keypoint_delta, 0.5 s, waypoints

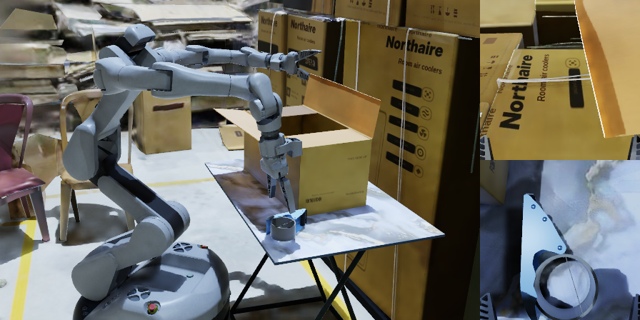R 136 699 1512, 17 98 10, 43 1 -90, 118. L 348 386 2271, 79 0 -61, 1 100 0, 119. Camera 825, 0 34 94, 100 0 0

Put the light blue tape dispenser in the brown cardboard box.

R500504504489504497503499494 L507501491501496501501505501
